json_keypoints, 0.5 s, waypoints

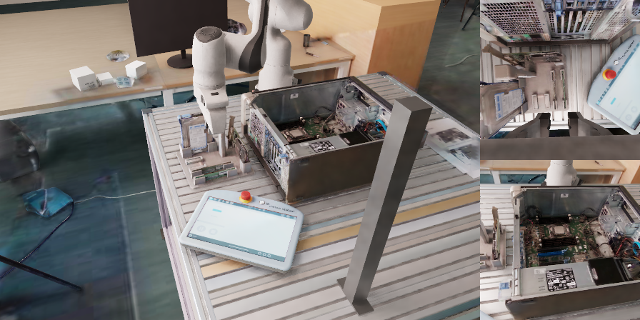R 612 -28 199, 0 -4 -100, 78 63 -2, 21. Camera 1487 402 812, -74 -28 -60, -36 93 0
{"arm": {"points": [611.9, -23.4, 318.7, 596.4, -40.7, 199.2, 628.3, -15.1, 198.4]}}

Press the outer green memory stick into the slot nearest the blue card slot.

{"arm": {"points": [637.8, -34.6, 231.5, 620.6, -49.7, 111.6, 653.3, -20.1, 111.3]}}
